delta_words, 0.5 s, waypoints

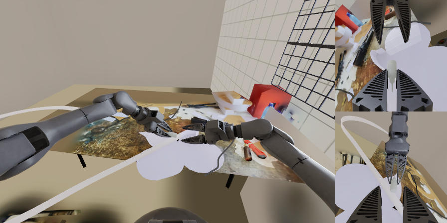R 91 460 551, -83 39 39, 15 -51 85, 61. L 12 492 595, 64 73 23, -25 49 -83, 23. Base. Camera 599, 0 50 86, 100 -1 0

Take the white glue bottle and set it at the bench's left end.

R right 12 up 76 away 62 tipnear 1 cw 18 tipleft 17 open 1 L tipaway 0 close 23 B500500500
